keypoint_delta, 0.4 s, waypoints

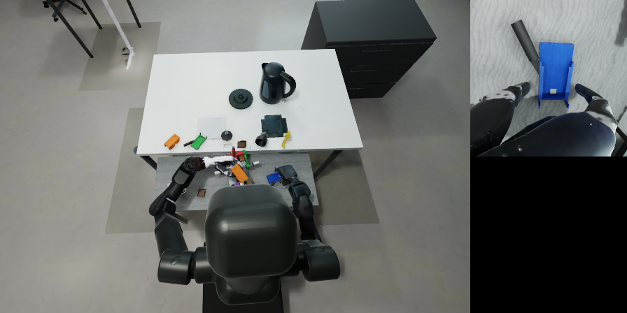R 217 1121 366, -10 99 8, -36 -11 93, 53, tips -1 92 169, -4 165 182, -10 98 117, -31 99 119, -48 100 120. L -4 957 334, 66 11 -74, 75 -2 66, 39, tips -7 108 159, -6 171 168, 8 110 110, 33 113 109, 41 114 111. Camera 1092, -1 92 40, 100 2 0

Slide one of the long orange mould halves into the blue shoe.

R473491479501497504488505463t500502499i501491500 L500500500471501475530499526t500499500i500499500
